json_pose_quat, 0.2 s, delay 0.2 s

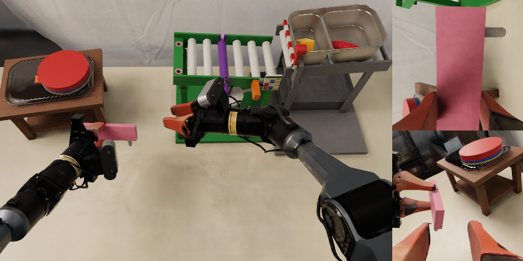R 400 35 236, 26 93 -25, 89 -34 -31, 37. L 389 208 183, 85 -25 -47, -49 -1 -87, 38. Camera -2 -8 849, 51 -1 -86, -2 -100 0
{"right": {"position": [0.400, 0.035, 0.236], "rotation": [0.444, -0.701, -0.367, -0.421], "gripper": 0.037}, "left": {"position": [0.389, 0.208, 0.183], "rotation": [0.277, -0.564, 0.647, -0.432], "gripper": 0.038}}

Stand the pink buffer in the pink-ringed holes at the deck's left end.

{"right": {"rotation": [0.443, -0.701, -0.367, -0.421], "gripper": 0.038}, "left": {"position": [0.425, 0.149, 0.223], "rotation": [0.291, -0.423, 0.689, -0.511], "gripper": 0.000}}
